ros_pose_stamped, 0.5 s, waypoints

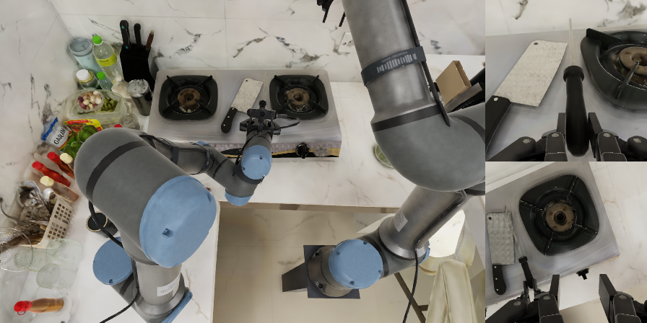R 573 -242 489, 1 -1 -100, -34 -94 0, 38. L 471 -73 178, 84 -10 -53, -11 -99 0, 23. Camera -87 -3 941, 46 -1 -89, 1 -100 2
right_pose: {position: {x: 0.5731, y: -0.2419, z: 0.4889}, orientation: {x: 0.985, y: -0.173, z: 0.008, w: 0.004}}
right_gripper: {position: 0.0384}
left_pose: {position: {x: 0.4706, y: -0.0735, z: 0.1784}, orientation: {x: 0.873, y: -0.048, z: 0.484, w: 0.028}}
left_gripper: {position: 0.0228}

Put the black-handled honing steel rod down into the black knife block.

right_pose: {position: {x: 0.5731, y: -0.2421, z: 0.4888}, orientation: {x: 0.985, y: -0.173, z: 0.008, w: 0.004}}
right_gripper: {position: 0.0382}
left_pose: {position: {x: 0.4857, y: -0.0111, z: 0.3061}, orientation: {x: 0.874, y: 0.166, z: 0.446, w: 0.097}}
left_gripper: {position: 0.0000}
